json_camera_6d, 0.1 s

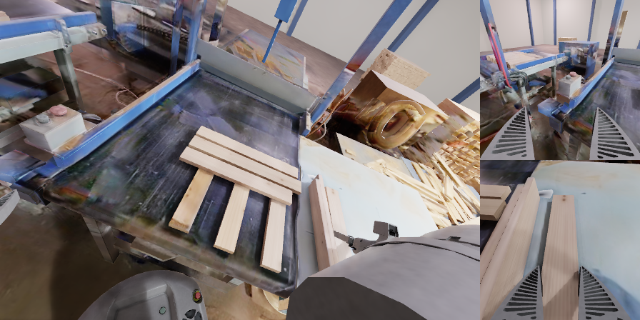R 406 302 772, -17 8 98, 93 34 13, 69. L -464 70 317, -44 -47 77, 88 -5 47, 119. Base. Head -29 51. Camera 613, 33 -64 -69
{"right": {"position": [0.406, 0.302, 0.772], "rotation": [0.323, -0.937, 0.134, 0.931, 0.340, 0.134], "gripper": 0.069}, "left": {"position": [-0.464, 0.070, 0.317], "rotation": [0.180, -0.883, -0.433, 0.882, -0.050, 0.469], "gripper": 0.119}, "base": [0.000, 0.000, 0.000], "head": [-0.500, 0.886]}

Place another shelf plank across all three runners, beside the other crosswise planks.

{"right": {"position": [0.406, 0.302, 0.772], "rotation": [0.322, -0.937, 0.133, 0.931, 0.339, 0.133], "gripper": 0.028}, "left": {"position": [-0.464, 0.070, 0.317], "rotation": [0.180, -0.883, -0.432, 0.882, -0.050, 0.468], "gripper": 0.119}, "base": [0.000, 0.000, 0.000], "head": [-0.500, 0.884]}
